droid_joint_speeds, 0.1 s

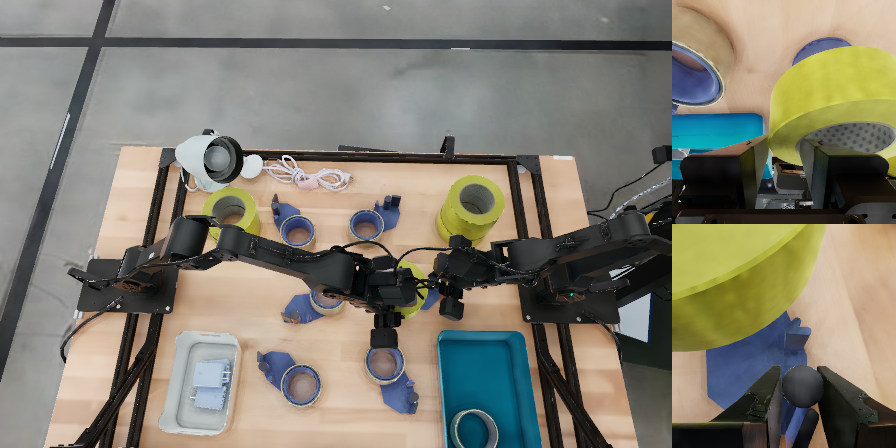R joints 3 71 20 -5 8 11, 16 -192 42, 12 56 -82, 98 -21 1, 19. L joints -7 129 105 -31 -3 -6, -68 -106 102, -1 -56 -83, 100 -2 0, 26. Camera -305 20 1040, 42 1 -91, 2 -100 0

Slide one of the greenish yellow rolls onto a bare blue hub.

[0.00, 0.00, 0.00, 0.00, 0.00, 0.00, 1.00, -0.02, 0.02, 0.04, -0.01, -0.02, 0.03, 1.00]
